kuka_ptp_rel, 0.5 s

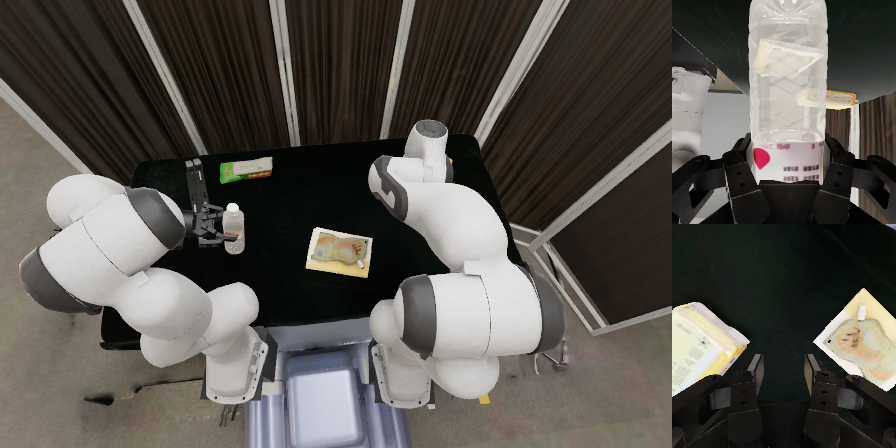R joints -7 -24 7 -153 4 129 101, 386 -249 230, 0 0 -100, -52 85 0, 38. L joints 30 -5 11 -154 -49 93 -74, 306 262 214, 10 -93 -36, 99 13 -5, 56. Camera -175 -42 1151, 47 0 -88, 2 -100 1

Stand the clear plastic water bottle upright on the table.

R: GRIP(37.8)
L: PTP_REL {A1 -2.17, A2 10.00, A3 -1.88, A4 1.18, A5 -5.03, A6 -2.08, A7 9.60}
L: GRIP(16.2)
